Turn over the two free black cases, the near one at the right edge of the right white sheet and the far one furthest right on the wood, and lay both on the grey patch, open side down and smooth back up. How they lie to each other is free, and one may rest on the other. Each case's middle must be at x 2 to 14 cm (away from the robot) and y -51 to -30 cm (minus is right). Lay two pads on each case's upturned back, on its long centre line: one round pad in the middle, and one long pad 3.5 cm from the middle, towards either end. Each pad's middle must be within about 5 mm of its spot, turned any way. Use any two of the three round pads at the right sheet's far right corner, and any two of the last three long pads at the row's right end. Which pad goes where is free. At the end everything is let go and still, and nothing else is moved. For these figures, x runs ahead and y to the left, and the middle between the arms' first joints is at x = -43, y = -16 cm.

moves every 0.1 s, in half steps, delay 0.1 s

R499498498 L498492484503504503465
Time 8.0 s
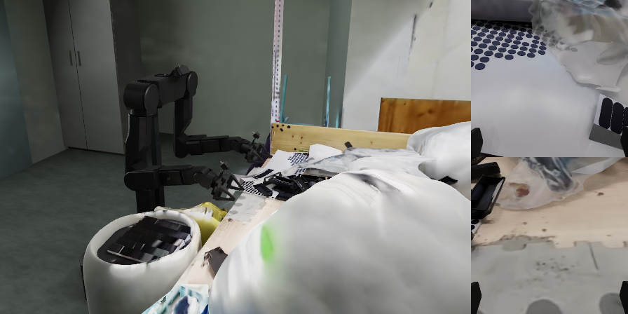C520 R501687647588536467465502406099e384685680 L538688754587536466464499407099e430685807

R501500497501496502500 L496482467507510506465
R500498494501494502500 L498468443508514505478
R497494486499492503500 L500448425508518504500
R498490484498492501500 L499440417506520504500
R500488483 L498456443503514501500
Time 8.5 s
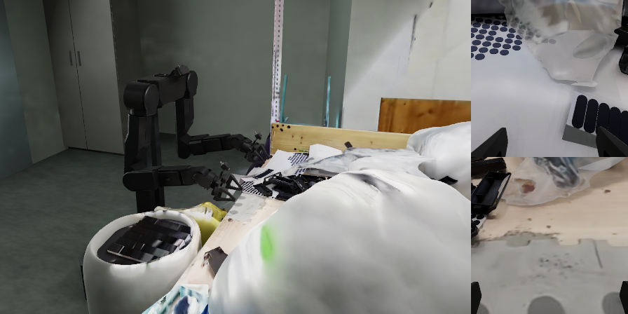C520 R501688647588538472469502405099e384685677 L537687746580548463456503410063e435685804

R502484482497496499500 L498458443503514501500
R503480484498490501500 L494464436507516506500
R499476475496490501500 L497446416506520504500
R499476475496494500500 L499454439503514501500
R502478482497492499500 L496462444505514502500
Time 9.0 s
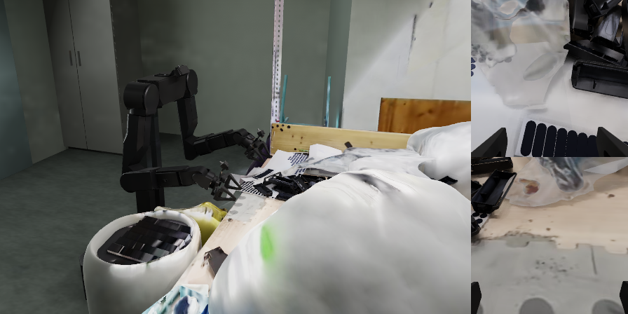C520 R500686644590539479476501403099e383683671 L536680731571555456446504416063e446685797

R503478484497490499500 L491472435509516507500
R501474474496490500500 L494460415507520506500
R501480478498494501500 L499470439503514503500
R501482478498494501500 L496490444507514506500e550486479
R503480484498488501500 L493502434511518513500e557482477
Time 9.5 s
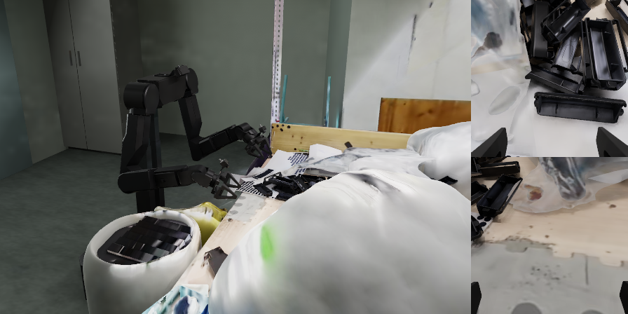C520 R500682643591539486485501401099e382681663 L535673718564561452437506423063e456683788

R500478472496488501500 L494494415512522510500
R502478470496490501500 L501494421512520510500
R500484472496490501500 L489510412511522513500
R502486476499490503500 L490514416513520512500e561468463
R500496472500496504500 L494512444510514509500e552474485
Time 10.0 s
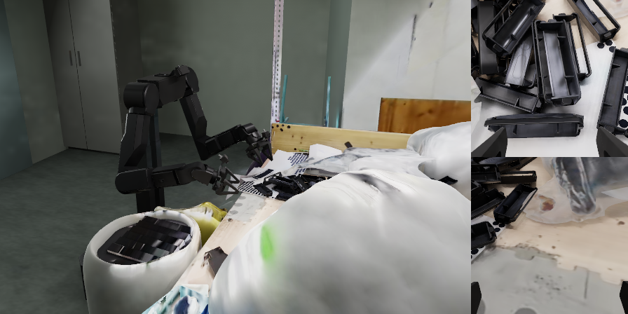C520 R501676641592539498497500400099e382677655 L534674700549571450425505434063e468679780

R501496474499494503500 L498510448513516506500
R501496478499490503500 L496518442512516510500
R499492468498490505500 L496518425513520512500
R500494472500496504500 L491508440508514510500e550464473
R500494472499496503500 L494510444510514509500e554458478
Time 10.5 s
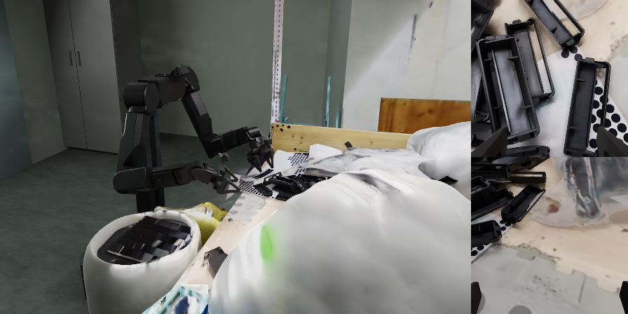C520 R500674639592540506507500400099e382673648 L532676685536579450417502445063e478672772

R501496478501492502500 L495516446515518505500
R500494472498494505500 L506520453515512507500
R501496474500496504500 L498516454512512508500
R502498482 L490508461507510506500e539462484
R502502482499498503500 L496514478506506504500e539466501
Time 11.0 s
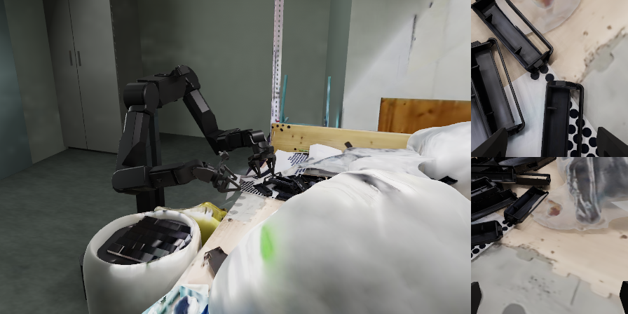C520 R500671636591541512513500401099e382670643 L530679673524584452411499454063e486664765

R501500485 L504520492508506497500
R502500482499498503500 L514532508507500502500
R501502487 L512528510507500502500
R503504484 L508522505507502502500e526480512
R501502487501500502500 L506516500e529476510
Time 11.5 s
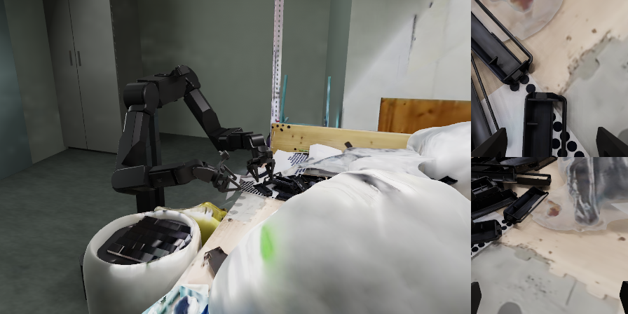C520 R500670635590541514516499401099e383669641 L528682668520585452410498457063e490661763

R501502487 L515516507507502495500
R501502485501498502500 L514518508
R501504487 L510518511506500500500
R501506485 L509512512e514488510
R500504489 L508504510e514488510
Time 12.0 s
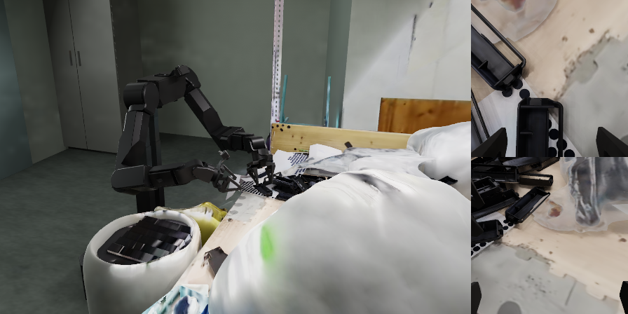C520 R500670635590541516517499402099e383668640 L528685667519586453409498459063e492658763

R501504491 L513502512
R501504491 L514502514
R501504491 L513502512
R501504491 L513502512
R501504491 L513502512
R501502491 L513502512
R502500495 L513502512
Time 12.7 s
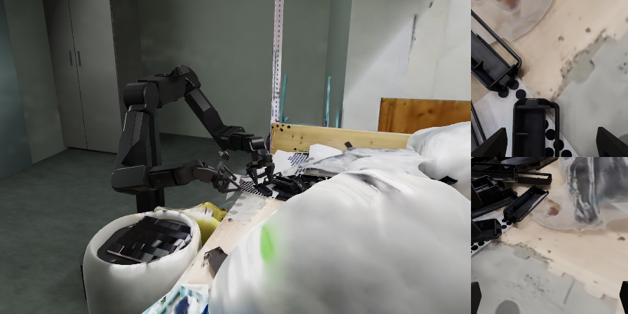C520 R500670634590542515517500401099e383668639 L528685667519586453409498459063e493657763

L510502511
L505504507
hold
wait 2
L503520503
L506536504500504500500
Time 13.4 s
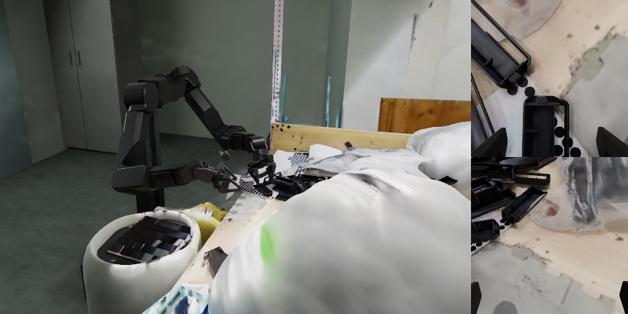C520 R500670633590542515517500401099e383667639 L530685668521586454409500459063e494657764

L505544509
L504540511
L498528505
L494524502e508494505
L492524503e508494505
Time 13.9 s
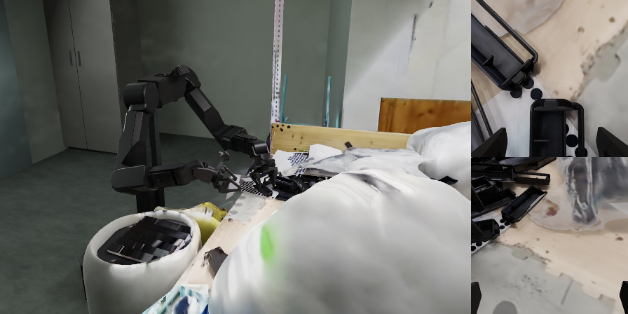C520 R500670633590542515517500401099e383667639 L531691668520586453408499460063e494657764

L498526507
L505514502
L503514501
L500514500
L497512499
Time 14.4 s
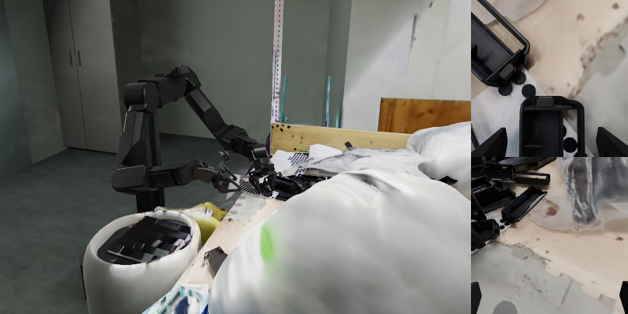C520 R500670633590542515517500401099e383667639 L531696669519586453408499460063e495656765

L496508500
L495504498
L495502498
L495502498
L495502498
L495502498
L495502498
L495502498
L495502498
L495500498
L497500497
L497498497
hold
R500500500500500500494 L497500499500502500494
R500500500500500500494 L499498498500502500494
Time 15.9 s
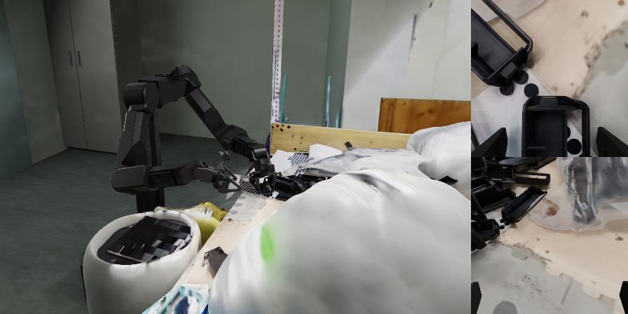C520 R500670633590542515517500401098e383667639 L531697669519586454408499460063e495656765

R500500500500500500488 L499498498500502500488
R500500500500500500488 L497500499500500500488
R500500500500500500488 L497502499501500502488
R500500500500500500489 L497500499500500500488
R500500500500500500493 L499502498498500501488
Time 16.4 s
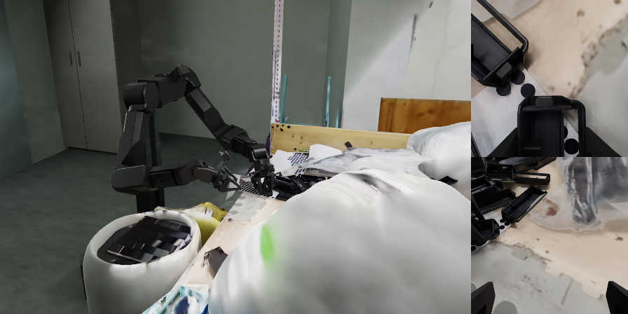C520 R500670633590542515517500401077e383667639 L531697669519587454408499461043e495656765

L499500498498500501488
L499500498501500502494
L498500501501500502494
L500502500500500500494
L499500498500500500504
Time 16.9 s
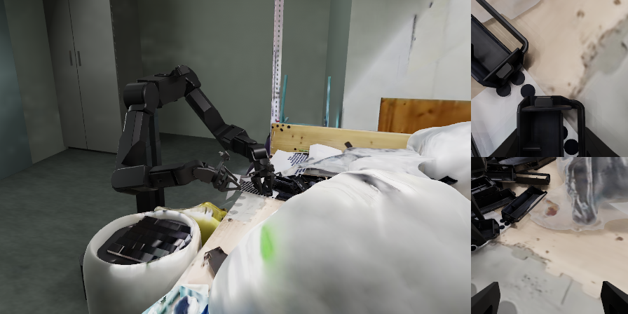C520 R500670633590542515517500401072e383667639 L531697669519586453408499461042e495656765

hold
L499500498
L499496498
L502468499
L505436496
L508442493
L510428488483500500500
L509424497479498506500
L510432505471498508500e509502537
